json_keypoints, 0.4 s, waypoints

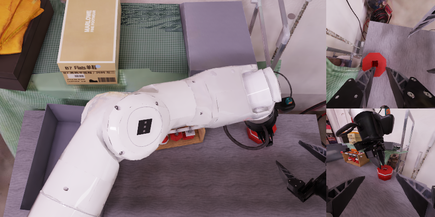R 321 -323 -3, 75 58 -31, 61 -79 0, 88. L 406 -259 -18, 6 -33 -94, -98 -18 0, 33. Camera 24 3 876, 44 0 -90, 1 -100 0
{"right": {"points": [231.1, -392.3, 34.5, 288.5, -280.0, -2.9, 354.3, -365.1, -2.7]}, "left": {"points": [398.2, -219.1, 95.0, 379.8, -263.6, -18.0, 431.9, -254.2, -17.8]}}

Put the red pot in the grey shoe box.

{"right": {"points": [231.2, -392.4, 34.6, 288.4, -279.9, -2.8, 354.5, -365.3, -2.6]}, "left": {"points": [397.1, -232.3, 68.5, 379.7, -275.8, -45.0, 431.5, -266.4, -44.3]}}
